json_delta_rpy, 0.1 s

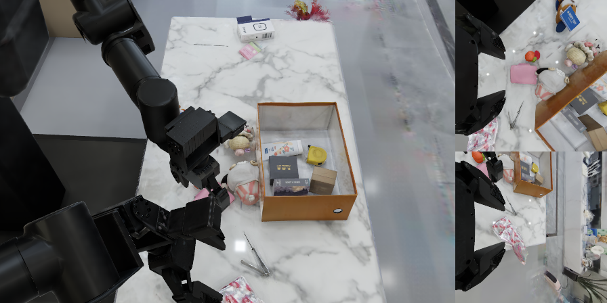R 368 -281 187, 62 0 -78, 0 -100 0, 82. L 297 -67 76, 0 0 -100, 78 -63 0, 82. Camera 385 -550 911, -3 60 -80, 100 5 0

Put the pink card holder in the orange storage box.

{"left": {"position": {"x": -0.3, "y": 0.4, "z": -1.3}}}
